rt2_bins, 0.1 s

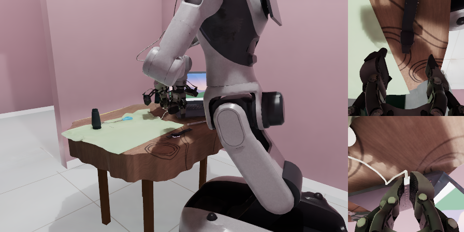R 404 -176 69, 9 -42 -90, 66 -66 37, 8. L 178 76 109, 3 -6 -100, -94 33 -5, 59. Camera -357 1076 424, 47 -84 -27, -87 -49 1

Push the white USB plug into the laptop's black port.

0 128 128 128 128 128 128 255 126 126 126 129 128 125 138
